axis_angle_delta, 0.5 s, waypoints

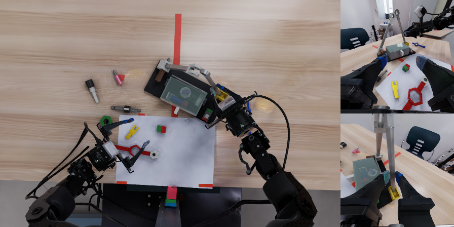R 378 -102 108, 79 54 -30, 60 -78 16, 12. L 245 107 110, 61 -79 -1, -79 -61 -2, 69. Camera 222 20 1209, 7 0 -100, 4 -100 0

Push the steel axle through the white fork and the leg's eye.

right position: 0.1 0.4 -0.2; rotation: -0.88 0.47 0.04 3.8; gripper: 0.0
left position: 0.0 0.0 0.0; rotation: -0.68 -0.34 0.65 0.1; gripper: 7.0
